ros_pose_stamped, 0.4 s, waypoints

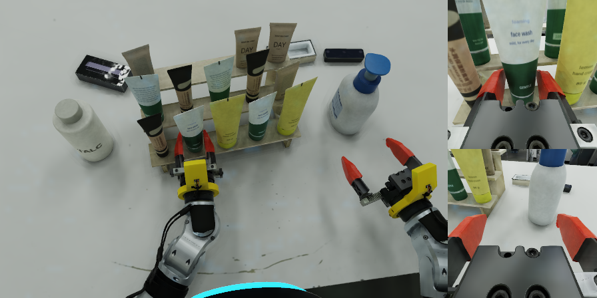R 293 -261 88, 95 27 -18, 27 -96 -1, 87. L 365 41 83, 100 1 -1, 1 -100 -2, 37. Camera 83 20 639, 41 -5 -91, -12 -99 0
right_pose: {position: {x: 0.2927, y: -0.2610, z: 0.0885}, orientation: {x: -0.760, y: -0.102, z: -0.635, w: 0.091}}
right_gripper: {position: 0.0866}
left_pose: {position: {x: 0.3649, y: 0.0413, z: 0.0830}, orientation: {x: -0.710, y: 0.007, z: -0.704, w: 0.011}}
left_gripper: {position: 0.0372}

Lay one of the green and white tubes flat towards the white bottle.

right_pose: {position: {x: 0.2927, y: -0.2612, z: 0.0883}, orientation: {x: -0.760, y: -0.102, z: -0.635, w: 0.091}}
left_pose: {position: {x: 0.3647, y: 0.0429, z: 0.0943}, orientation: {x: -0.713, y: 0.001, z: -0.701, w: 0.011}}
left_gripper: {position: 0.0276}
